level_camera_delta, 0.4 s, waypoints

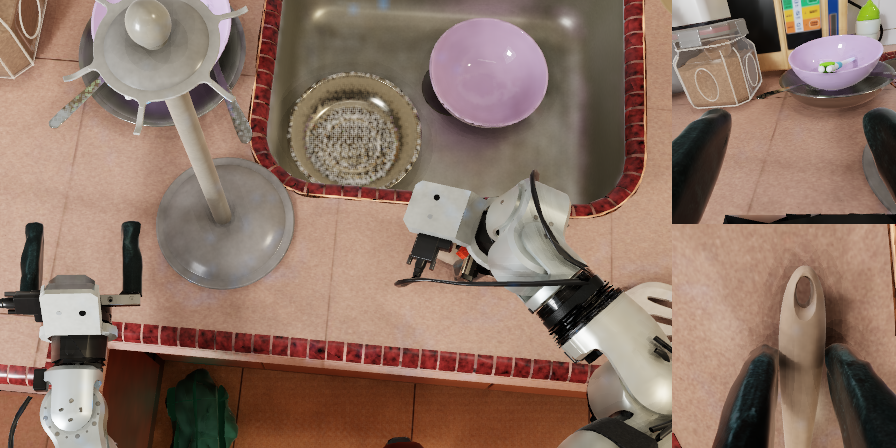R 139 914 255, -20 98 8, 34 -1 94, 24. L -249 844 258, -6 1 100, 99 16 6, 73. Camera 933, 0 95 30, 100 0 0

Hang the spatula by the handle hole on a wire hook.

R488441504504499517476 L514490488498524495500
